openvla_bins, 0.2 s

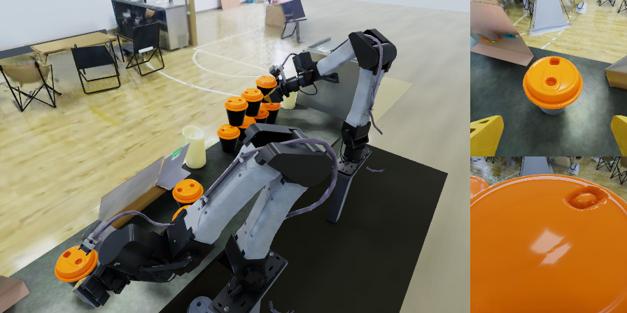R 136 -266 1193, -90 27 35, 12 -62 78, 69. L -285 226 598, -84 17 52, 34 -58 74, 93. Camera 663, 0 -79 -61

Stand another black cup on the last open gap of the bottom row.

128 130 129 128 128 129 182 128 128 128 128 128 128 254
